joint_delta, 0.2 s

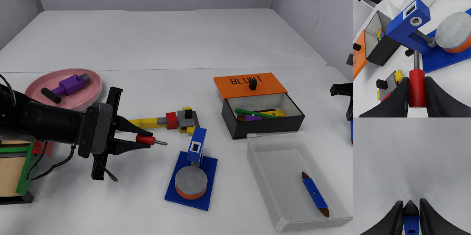R joints -20 122 -83 -1 46 -6, 410 -467 45, 15 -5 -99, -26 -97 1, 16. L joints -14 118 -47 77 -55 26, 311 30 89, 17 -88 -45, -67 23 -70, 15. Camera -2 -16 427, 74 -4 -67, -5 -100 0

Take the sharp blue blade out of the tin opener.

R504528500501487496496 L500500500500500500485
